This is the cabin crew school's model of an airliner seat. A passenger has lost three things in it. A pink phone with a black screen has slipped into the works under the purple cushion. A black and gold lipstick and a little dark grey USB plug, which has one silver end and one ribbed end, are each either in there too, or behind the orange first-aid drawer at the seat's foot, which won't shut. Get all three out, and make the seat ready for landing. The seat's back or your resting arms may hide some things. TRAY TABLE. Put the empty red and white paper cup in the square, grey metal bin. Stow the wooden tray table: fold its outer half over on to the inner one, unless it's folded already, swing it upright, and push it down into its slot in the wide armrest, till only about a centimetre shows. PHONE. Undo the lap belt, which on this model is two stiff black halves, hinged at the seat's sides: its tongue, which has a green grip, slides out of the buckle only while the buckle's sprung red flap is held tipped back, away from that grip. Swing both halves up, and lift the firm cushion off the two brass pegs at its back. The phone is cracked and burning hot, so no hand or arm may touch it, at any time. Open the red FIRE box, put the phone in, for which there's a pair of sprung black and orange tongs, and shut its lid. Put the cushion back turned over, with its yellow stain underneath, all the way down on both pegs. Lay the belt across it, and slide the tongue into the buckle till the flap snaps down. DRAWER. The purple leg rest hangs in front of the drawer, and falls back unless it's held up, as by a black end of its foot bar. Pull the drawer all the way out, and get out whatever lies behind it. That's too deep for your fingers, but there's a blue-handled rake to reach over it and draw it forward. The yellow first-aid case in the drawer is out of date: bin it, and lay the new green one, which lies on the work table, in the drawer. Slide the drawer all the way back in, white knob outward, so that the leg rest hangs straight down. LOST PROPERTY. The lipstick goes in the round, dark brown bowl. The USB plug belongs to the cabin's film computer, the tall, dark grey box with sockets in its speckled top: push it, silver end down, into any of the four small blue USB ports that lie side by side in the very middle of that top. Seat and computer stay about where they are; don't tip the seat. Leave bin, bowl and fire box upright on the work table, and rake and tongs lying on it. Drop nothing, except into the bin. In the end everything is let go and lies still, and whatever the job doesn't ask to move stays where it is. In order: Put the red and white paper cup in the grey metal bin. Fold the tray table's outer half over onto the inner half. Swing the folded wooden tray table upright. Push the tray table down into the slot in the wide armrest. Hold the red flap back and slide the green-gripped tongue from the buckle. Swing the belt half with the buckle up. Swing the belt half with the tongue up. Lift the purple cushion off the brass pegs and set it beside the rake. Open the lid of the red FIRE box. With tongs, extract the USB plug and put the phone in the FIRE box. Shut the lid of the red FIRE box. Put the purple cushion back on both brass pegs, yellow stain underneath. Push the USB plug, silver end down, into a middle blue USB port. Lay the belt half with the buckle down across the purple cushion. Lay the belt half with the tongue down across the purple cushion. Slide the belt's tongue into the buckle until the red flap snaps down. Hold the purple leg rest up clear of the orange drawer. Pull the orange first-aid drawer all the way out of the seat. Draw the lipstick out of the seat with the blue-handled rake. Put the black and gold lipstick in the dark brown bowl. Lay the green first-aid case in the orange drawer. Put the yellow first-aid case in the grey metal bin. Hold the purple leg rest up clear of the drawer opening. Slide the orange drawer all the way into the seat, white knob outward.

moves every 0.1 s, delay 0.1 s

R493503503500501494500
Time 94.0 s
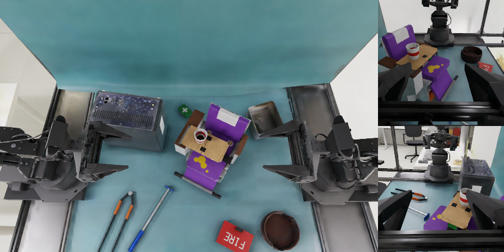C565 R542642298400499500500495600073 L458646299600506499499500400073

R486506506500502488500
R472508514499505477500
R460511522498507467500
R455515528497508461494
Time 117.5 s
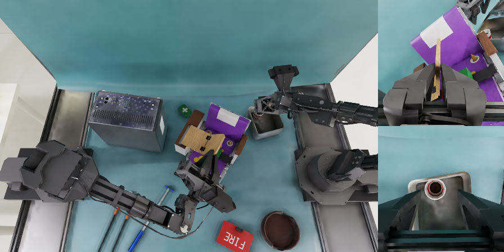C565 R569692361493586551599500514049 L513664306543508590575553460006

L487494508483500466494
L487497508483501467494
L487499508483501467494
L487502509483501467494
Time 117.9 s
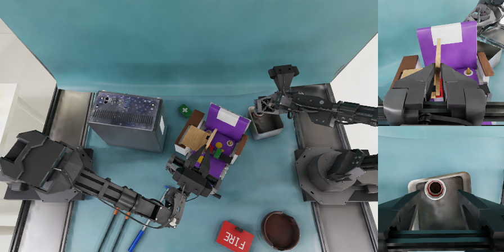C565 R569692361493586551599500514049 L508662309546510588588504453006

L488504508484501467494
L488505507484501467494
L489508508484501468494
L490509506484502467494
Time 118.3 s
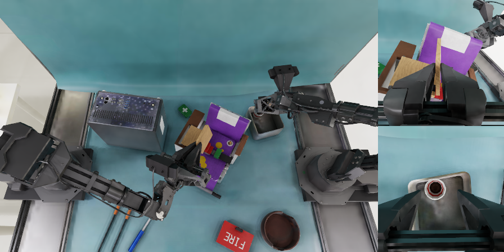C565 R569692361493586551599500514049 L502663312549509586579455459006

L491511507484502467494
L493513505485502467494
L494515505485502468494
L497513503489502474494
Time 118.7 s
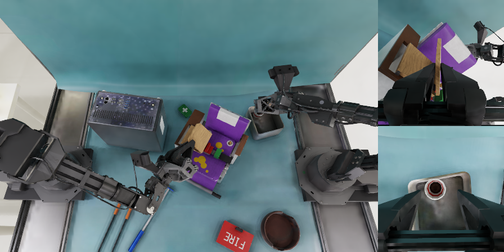C565 R569692361493586551599500514049 L497666315553507585550417476006

L499511502492502481494
L502508501498502492494
L504507500
L505506499503501502514
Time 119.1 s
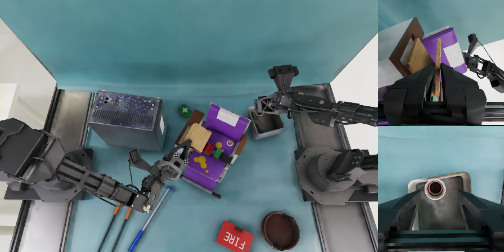C565 R569692361493586551599500514049 L496668316554505584533407484006

L505506499503501502506
L504507499502501503500
L503508500502500503500
L502509500502500504500
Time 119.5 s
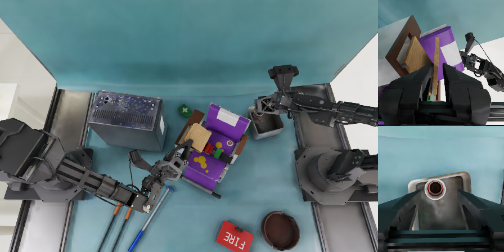C565 R569692361493586551599500514049 L497667315555503583532407483012

L502509500502500504500
L502509500502500504500
L499509496502500504500
L496509491502500504500
L491509486502499504500
L488508480502500504500
L489508481502500504500
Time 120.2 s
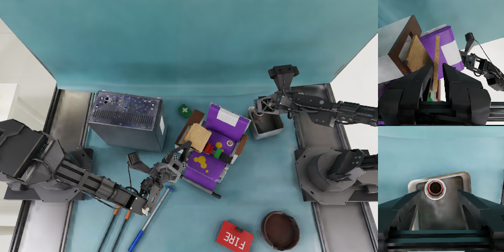C565 R569692361493586551599500514049 L495667312555503584532407483012

L491507486502500504500
L494508493502500504500
L497508497502500504500
L498508498502500504500
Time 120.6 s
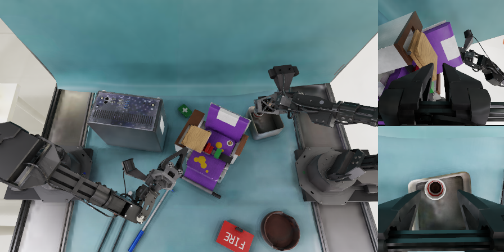C565 R569692361492586551599500514049 L493667309555503583531407483012

L498508498502500504500
L498508498502500504500
L498508498502500504500
L498508498502500504500
L499508498502500504500
L499508498502500504500
L498508498502500504500
L498508498502500504500
L499508498502500504500
L499508498502500504500
L498508498502500504500
L499508498502500504500
L499508498502500504500
L498508498502500504500
L499508498502500504500
L499508498502500504500
L499508498502500504500
L498508498502500504500
L499508498502500504500
L499508499502500504500
L499508499502500504500
L499507499502500504500
L505511496497497496509
L511513494491495487509
L518516491486493479517
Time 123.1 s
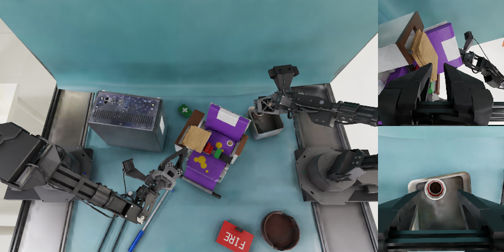C565 R569692361492586551599500514049 L494668308553504585524403490019

L521517490483493476513
L517516491487494482511
L513513493491496488505
L507510496496497495500
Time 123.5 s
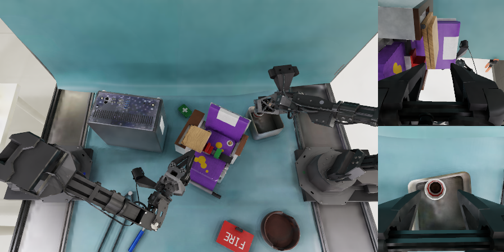C565 R569692361492586551599500514049 L500671306548507588497400509036

L504508497
L504507502
L506507506
L509507513
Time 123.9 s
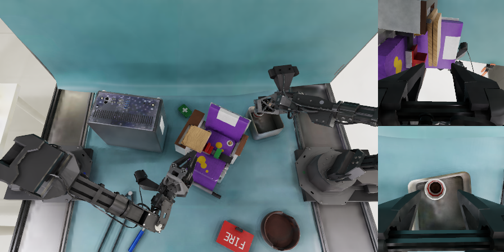C565 R569692361492586551599500514049 L501672306547507588495401511036

L512508518
L511508517
L508508513
L506507506
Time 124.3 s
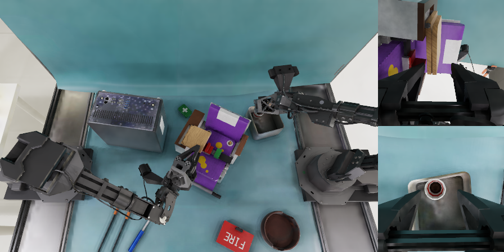C565 R569692361492586551599500514049 L503672311547507588495401511036

L504507502
L503506501
L503506501
L503506501501500502471
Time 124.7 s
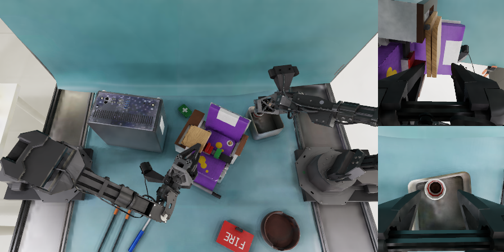C565 R569692361492586551599500514049 L504672312547507588495401511036

L503506501501500502471
L503506501501500502483
L503506501501500502493
L503506501501500502493
